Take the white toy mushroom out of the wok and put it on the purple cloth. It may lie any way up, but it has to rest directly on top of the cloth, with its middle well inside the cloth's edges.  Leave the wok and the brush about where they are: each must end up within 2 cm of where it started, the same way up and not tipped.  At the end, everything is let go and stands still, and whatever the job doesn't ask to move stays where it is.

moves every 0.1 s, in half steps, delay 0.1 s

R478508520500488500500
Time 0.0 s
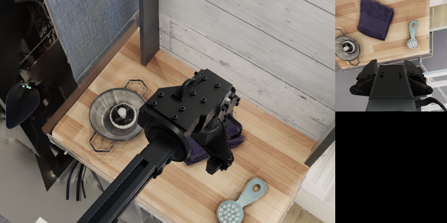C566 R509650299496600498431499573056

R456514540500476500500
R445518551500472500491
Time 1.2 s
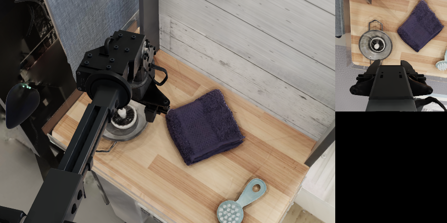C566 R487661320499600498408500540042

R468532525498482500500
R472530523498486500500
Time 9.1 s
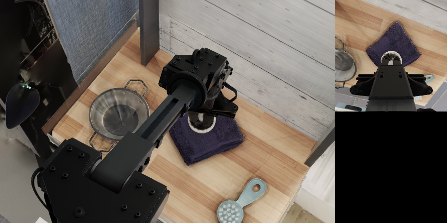C566 R513676322499600498404500527012

R500520500
R500524498
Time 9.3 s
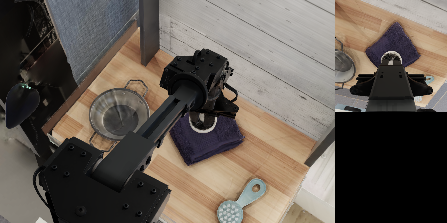C566 R514677322499600499404500527012

R498522498
R498518498
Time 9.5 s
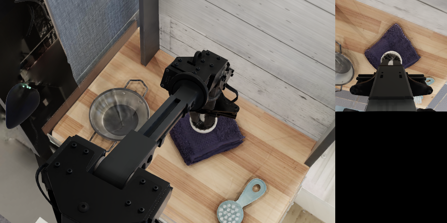C566 R514678323500600499404500527012

R498514496
R498510496
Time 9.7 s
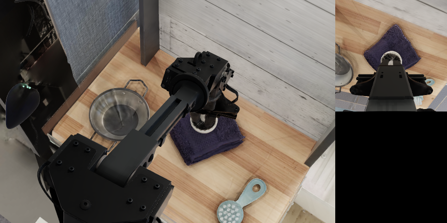C566 R514679323500600499404500527012

R496510496
R498508498
R496510496
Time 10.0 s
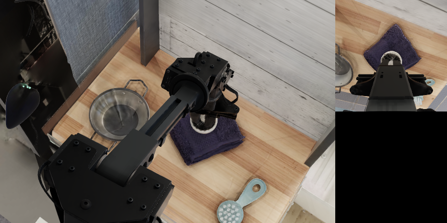C566 R514679323500600499404500527012

R498506498
R498504498
